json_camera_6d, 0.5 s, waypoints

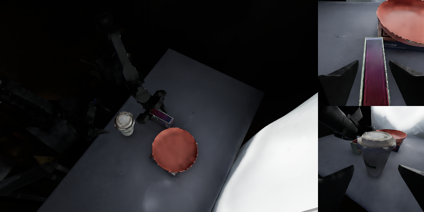R -220 72 934, 94 22 28, -7 88 -47, 86. L 11 50 986, 63 66 41, -52 75 -40, 59. Camera 944, 0 -47 -88
{"right": {"position": [-0.220, 0.072, 0.934], "rotation": [0.345, -0.423, -0.838, -0.065, 0.879, -0.472], "gripper": 0.086}, "left": {"position": [0.011, 0.050, 0.986], "rotation": [0.573, -0.041, -0.819, -0.522, 0.752, -0.403], "gripper": 0.059}}

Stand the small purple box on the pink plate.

{"right": {"position": [-0.220, 0.071, 0.934], "rotation": [0.347, -0.423, -0.837, -0.064, 0.880, -0.472], "gripper": 0.086}, "left": {"position": [0.011, 0.050, 0.986], "rotation": [0.574, -0.035, -0.818, -0.521, 0.756, -0.397], "gripper": 0.022}}
